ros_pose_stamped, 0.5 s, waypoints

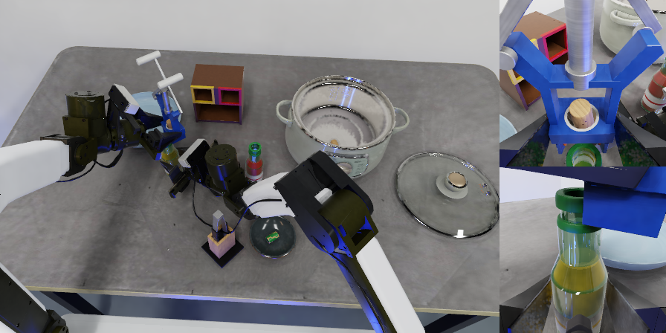R 419 170 56, 49 84 -21, 86 -50 0, 42. L 432 157 145, 58 -69 -43, -76 -64 1, 46. Camera -78 -30 726, 58 2 -81, 5 -100 1
right_pose: {position: {x: 0.4194, y: 0.1704, z: 0.0555}, orientation: {x: -0.676, y: -0.388, z: -0.544, w: 0.312}}
right_gripper: {position: 0.0420}
left_pose: {position: {x: 0.4325, y: 0.1572, z: 0.1455}, orientation: {x: 0.767, y: -0.354, z: 0.483, w: 0.229}}
left_gripper: {position: 0.0459}

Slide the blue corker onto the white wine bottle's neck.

right_pose: {position: {x: 0.4195, y: 0.1706, z: 0.0555}, orientation: {x: -0.676, y: -0.387, z: -0.544, w: 0.313}}
right_gripper: {position: 0.0329}
left_pose: {position: {x: 0.4323, y: 0.1572, z: 0.1376}, orientation: {x: 0.767, y: -0.354, z: 0.484, w: 0.229}}
left_gripper: {position: 0.0000}
